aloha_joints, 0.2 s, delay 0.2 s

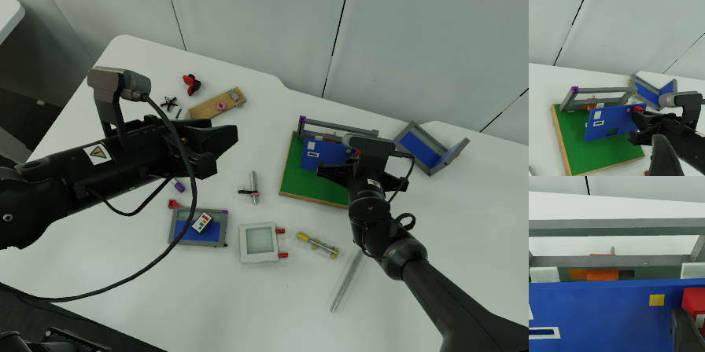R joints 29 125 -77 82 -21 -67, 512 -89 110, 78 8 -62, 11 -99 1, 16. L joints -22 69 -57 -31 19 1, 351 124 374, 76 -49 -43, -26 -83 50, 43. Camera 164 -1 733, 38 13 -92, 31 -95 0
[-0.389, 1.210, -0.987, -0.536, 0.323, 0.017, 0.43, 0.504, 2.178, -1.348, 1.430, -0.367, -1.176, 0.16]

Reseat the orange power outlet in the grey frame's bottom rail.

[-0.479, 1.403, -1.066, -0.635, 0.109, 0.104, 0.44, 0.474, 2.020, -1.165, 1.242, -0.389, -1.043, 0.00]
